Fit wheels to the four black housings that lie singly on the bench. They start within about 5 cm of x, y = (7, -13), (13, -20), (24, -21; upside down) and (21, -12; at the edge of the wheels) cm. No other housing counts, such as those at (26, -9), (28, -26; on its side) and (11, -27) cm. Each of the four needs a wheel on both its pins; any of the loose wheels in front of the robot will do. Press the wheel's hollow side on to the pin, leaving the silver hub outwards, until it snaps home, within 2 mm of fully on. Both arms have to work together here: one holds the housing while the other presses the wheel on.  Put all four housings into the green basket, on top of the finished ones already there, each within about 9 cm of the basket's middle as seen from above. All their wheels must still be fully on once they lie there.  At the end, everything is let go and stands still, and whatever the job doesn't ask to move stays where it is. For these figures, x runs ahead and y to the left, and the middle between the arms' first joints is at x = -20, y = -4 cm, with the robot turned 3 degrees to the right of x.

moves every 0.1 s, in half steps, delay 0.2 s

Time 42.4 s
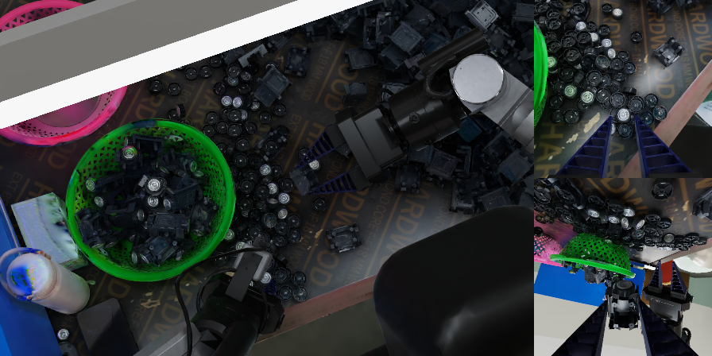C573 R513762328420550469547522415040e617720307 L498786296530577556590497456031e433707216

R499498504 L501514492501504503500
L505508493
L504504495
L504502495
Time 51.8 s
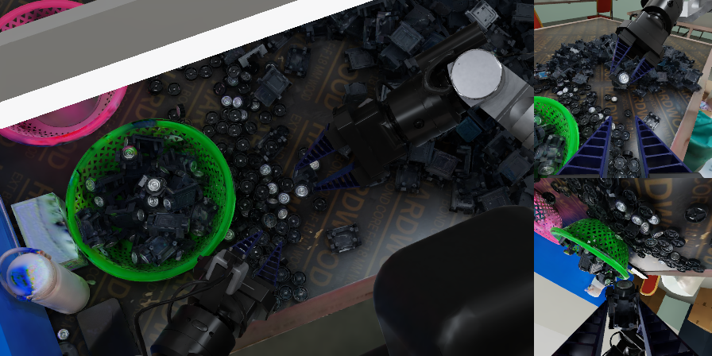C573 R513761329419550469558561446040e615721307 L501758303552531580585494447031e437705196

R499492504539478511490 L493558465
R497482501520488504490 L492564471500496504500
R497478503517490500490 L497566471500496504500
R484476502522488500490 L500566474499496502500
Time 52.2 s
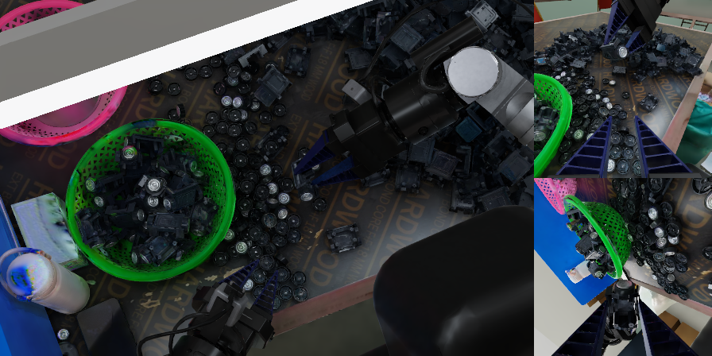C573 R513760329419551470558577475040e614720308 L501768297550532581586496449031e443707190

R470468499526486500490e481494516 L499568480499496504500
R472474495522488500490 L500556485
R460472497523486501490 L497546490501496503500
R447470503530484499490 L498544495500496504500
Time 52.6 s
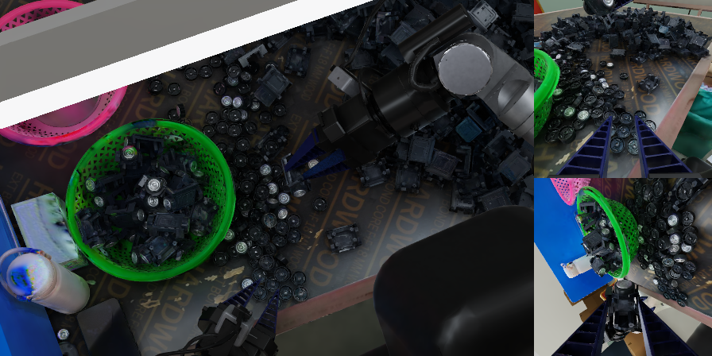C573 R509755329422555471559580492040e612718312 L501781292547533582587498451031e450713186

R457478494522486500490 L497530497
R460486493522486500490 L496508500
R448490496529484499490 L497498503
R457486494522486500490 L497498503
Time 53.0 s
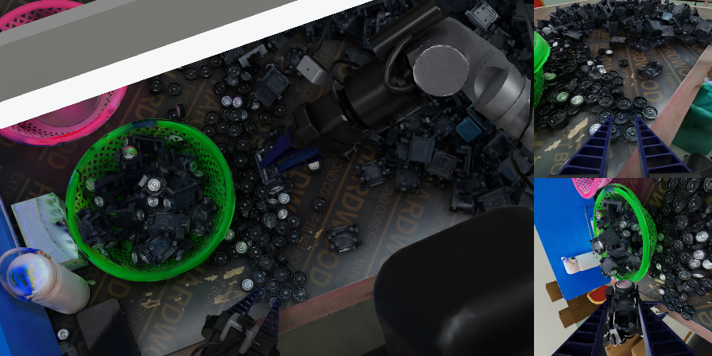C573 R500749329424559474559580511040e605716316 L501789290545535582588500452031e455717186

R457492494520486499490 L497498503
R443496497529484499490 L497498503
R455492495522488500490 L497498503
R458498496520488499490 L497498503
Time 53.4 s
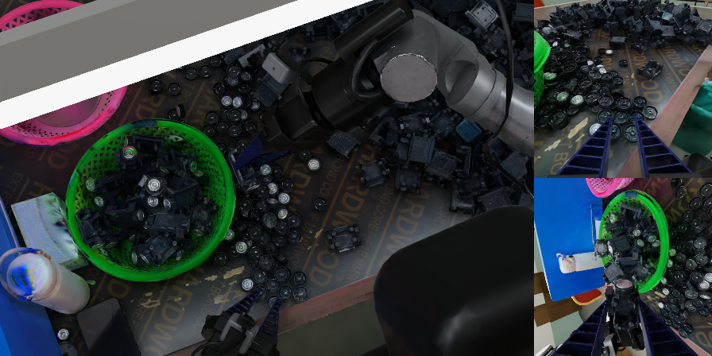C573 R489746329426563478556577531040e597713320 L501789290545535582588500452031e455717186

R444502499529484499490 L497498503
R455498495520486499490
R458502498520488497490
R444506501529486499490
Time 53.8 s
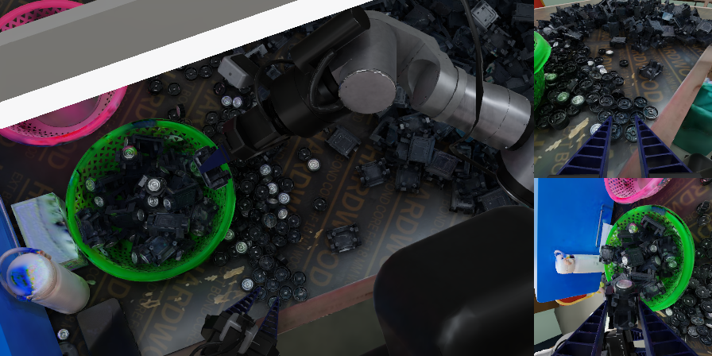C573 R478744328427566482551570549040e587710322 L501789290545535582588500452031e455717186

R455500493522486500490e454492497
R460510499520488497490e455490495
R443510503529486499490
R456506497522488500490
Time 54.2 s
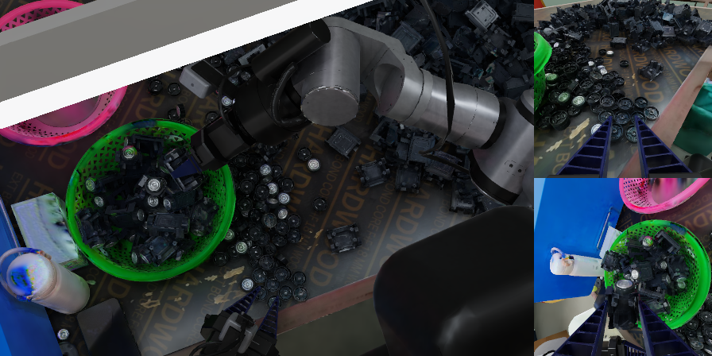C573 R468744328429569486546561565040e577707322 L501788290545534582588500452031e455717186

R460516499520488499490
R447524504529486499490
R458516496520488497490
R461524500520488497490
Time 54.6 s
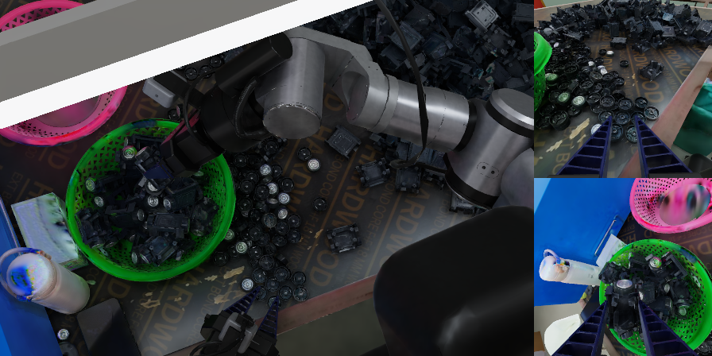C573 R457745328429570492538549578040e568704321 L501788290545534582588500452031e455717186

R449536503530486499490e455474488
R463528496520488497490e468476494
R475538503523488496490
R467546506527488498490
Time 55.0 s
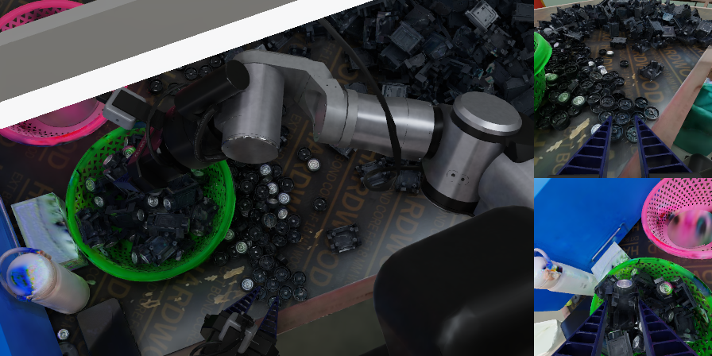C573 R447749327429570497530535589040e559700318 L501788290545534583588500452031e455717186

R474544496520488497490
R487538506518490499490
R495538507520492499490e493492497
R496536500518492499490e494492500
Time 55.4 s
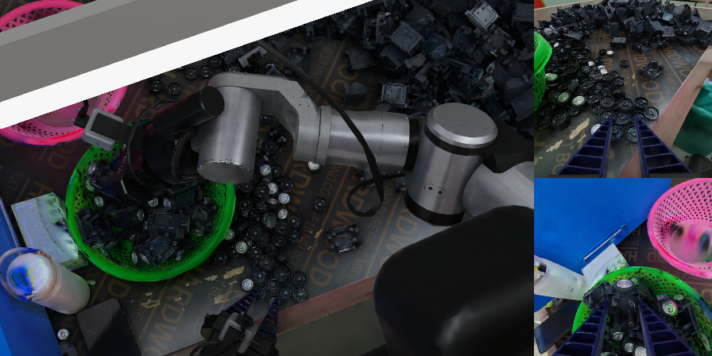C573 R441755327429570501522521595040e553699315 L501788290545534583588500452031e455717186

R498530506517492496490
R500524504512494498490
R501520503509496499490
R505522504510496497490
